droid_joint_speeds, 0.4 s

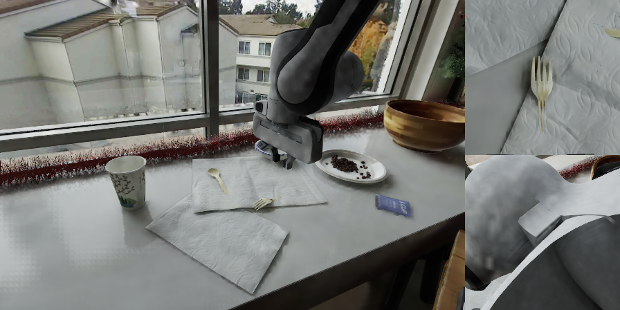R joints -14 12 8 -145 -5 155 -33, 453 -38 121, -3 0 -100, 97 -22 -3, 29. Camera 169 423 405, 62 -63 -46, -70 -71 2

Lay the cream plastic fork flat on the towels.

[-0.05, -0.02, -0.01, -0.05, 0.00, 0.03, -0.06, 0.61]
